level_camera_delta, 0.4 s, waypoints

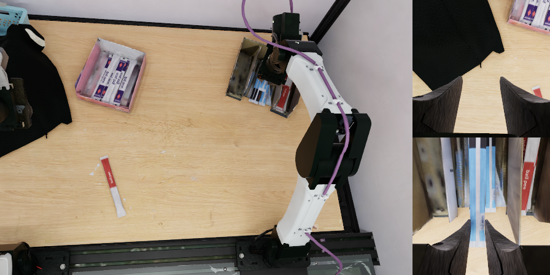R 296 743 507, 18 86 47, 94 -1 -34, 17. L -324 648 309, -3 66 75, 100 0 4, 47. Camera 853, 14 92 38, 99 -15 0

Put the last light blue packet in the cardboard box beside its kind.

R503553501501499500484 L500500500500500500501
